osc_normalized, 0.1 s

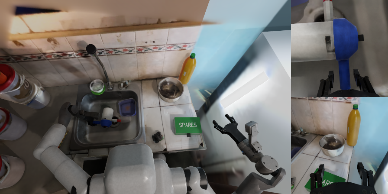R 256 -443 481, 90 33 -28, 34 -94 1, 72. L 439 350 64, -8 -40 -91, -99 14 3, 45. Camera 42 -45 1238, 45 -2 -89, -8 -100 -2

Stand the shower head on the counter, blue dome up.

[0.000, 0.000, 0.000, 0.000, 0.000, 0.000, -1.00, -0.001, -0.012, -0.031, 0.000, 0.000, 0.000, -0.21]
